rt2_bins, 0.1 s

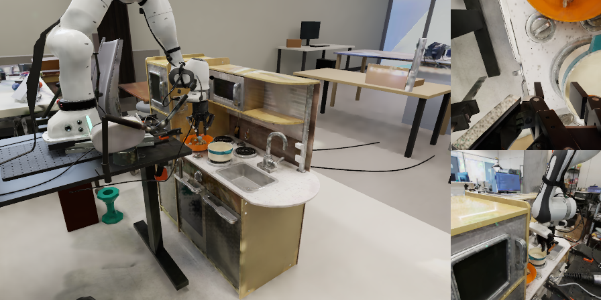R 492 -78 218, 0 -1 -100, 99 -16 0, 34. Camera -154 -1280 718, 50 77 -40, 84 -55 0

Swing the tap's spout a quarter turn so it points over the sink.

0 128 128 128 128 127 127 155
